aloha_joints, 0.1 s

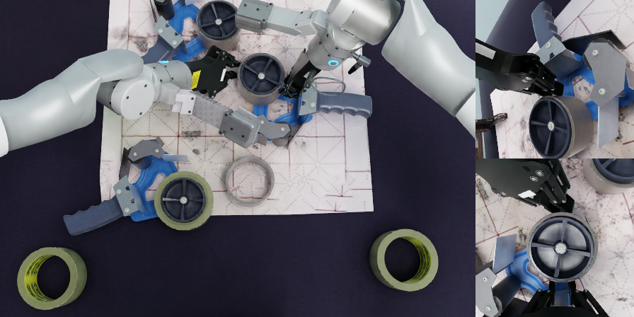R joints 70 30 -85 -74 35 58 47, 461 -74 42, -2 28 -96, 92 -36 -12, 16. L joints -83 34 120 -89 -20 7 -8, 495 24 37, 41 -58 -70, -72 27 -64, 14. Camera 165 2 828, 20 2 -98, 1 -100 -1
[-1.453, 0.601, 2.089, -1.550, -0.349, 0.128, -0.141, 0.19, 1.224, 0.518, -1.478, -1.292, 0.602, 1.011, 0.822, 0.22]

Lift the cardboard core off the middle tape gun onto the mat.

[-1.472, 0.608, 2.081, -1.577, -0.356, 0.116, -0.162, 0.20, 1.240, 0.514, -1.473, -1.303, 0.605, 1.016, 0.831, 0.20]
